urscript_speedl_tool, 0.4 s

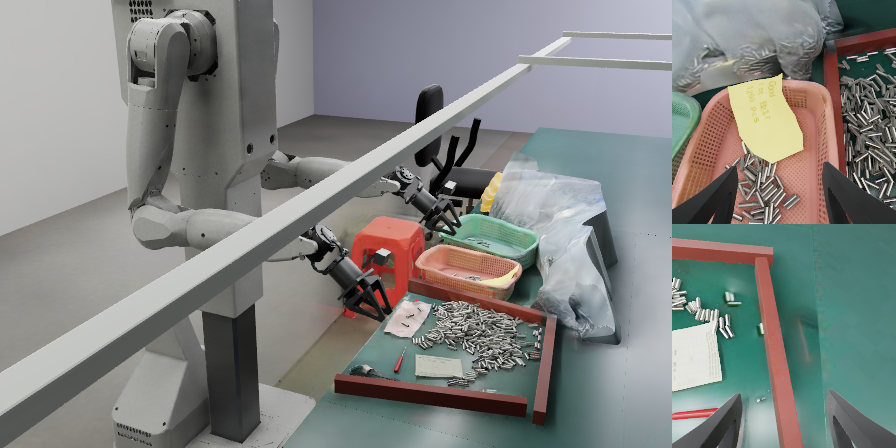R 103 679 1295, 69 62 -38, -37 -14 -92, 54. L 343 669 1799, 76 59 -28, -44 14 -89, 54. Base. Camera 873, 0 34 94, 100 0 0

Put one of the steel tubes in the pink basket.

speedl(in_tool([-0.012, -0.074, 0.005, 0.48, -0.05, -0.34]), a=5) # right
rq_move(165) # right
speedl(in_tool([-0.003, 0.102, -0.018, -0.13, -0.07, 0.07]), a=5) # left
rq_move(184) # left
set_base([0.000, 0.000, 0.000])
